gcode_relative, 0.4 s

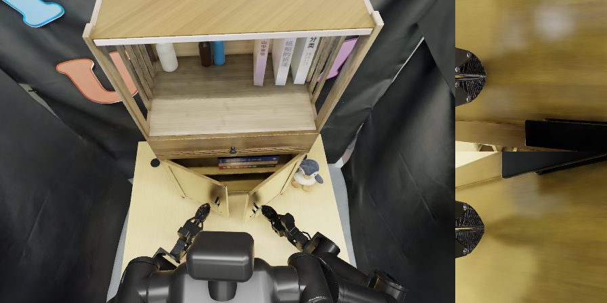R 323 -184 188, 72 54 -43, 60 -80 0, 0. L 345 87 185, 85 -52 -10, -52 -85 -1, 0. Camera 24 -26 1427, 44 0 -90, -3 -100 -2

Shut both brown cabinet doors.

T1 G91 G1 X48.9 Y24.7 Z-0.3 A0.1 B0.2 C-9.2 S0.0
T2 G91 G1 X51.9 Y-16.9 Z-0.9 A0.0 B0.0 C8.6 S0.0
